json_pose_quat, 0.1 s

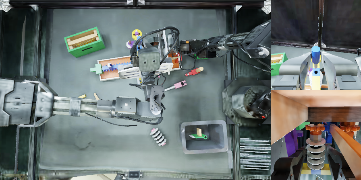R 184 -15 92, -12 99 2, -99 -12 0, 40. L 176 -16 229, 95 16 -28, 16 -99 0, 16. Camera -5 -7 717, 7 1 -100, 1 -100 0
{"right": {"position": [0.184, -0.015, 0.092], "rotation": [0.473, -0.523, 0.465, 0.536], "gripper": 0.040}, "left": {"position": [0.176, -0.016, 0.229], "rotation": [0.050, -0.797, -0.064, -0.599], "gripper": 0.016}}

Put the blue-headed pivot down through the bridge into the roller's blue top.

{"right": {"position": [0.184, -0.016, 0.090], "rotation": [0.469, -0.525, 0.468, 0.535], "gripper": 0.000}, "left": {"position": [0.178, -0.015, 0.226], "rotation": [0.048, -0.791, -0.067, -0.606], "gripper": 0.000}}
